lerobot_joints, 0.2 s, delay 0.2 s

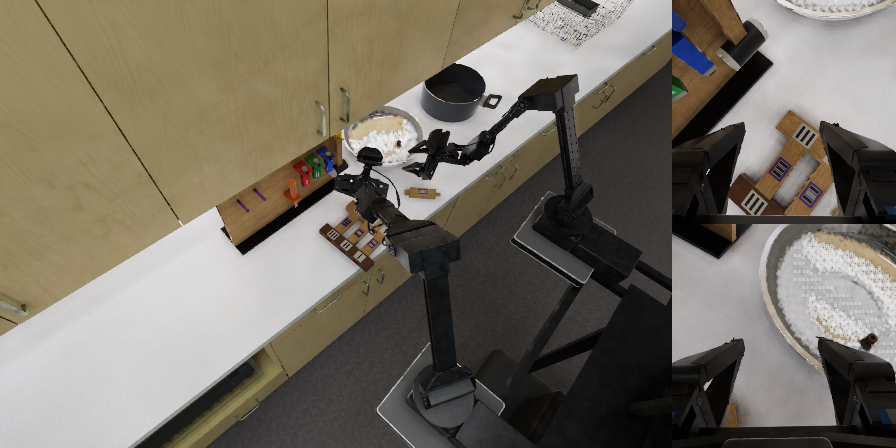R joints -5 36 36 -24 -40 -7, 483 -287 115, 81 17 -56, 35 -91 23, 63. L joints -31 38 -3 -38 15 60, 512 -52 176, 48 -49 -73, -80 -58 -15, 63. Camera 85 525 1132, 35 -39 -86, -75 -67 0
{"right_j1.pos": -4.9, "right_j2.pos": 36.2, "right_j3.pos": 36.5, "right_j4.pos": -24.3, "right_j5.pos": -39.9, "right_j6.pos": -6.8, "right_grip.pos": 97, "left_j1.pos": -31.0, "left_j2.pos": 38.2, "left_j3.pos": -3.4, "left_j4.pos": -37.9, "left_j5.pos": 14.9, "left_j6.pos": 60.1, "left_grip.pos": 97}

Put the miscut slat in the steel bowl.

{"right_j1.pos": -12.4, "right_j2.pos": 37.6, "right_j3.pos": 41.3, "right_j4.pos": -43.7, "right_j5.pos": -40.7, "right_j6.pos": 0.5, "right_grip.pos": 98, "left_j1.pos": -32.3, "left_j2.pos": 39.2, "left_j3.pos": -3.0, "left_j4.pos": -32.6, "left_j5.pos": 22.3, "left_j6.pos": 61.2, "left_grip.pos": 98}
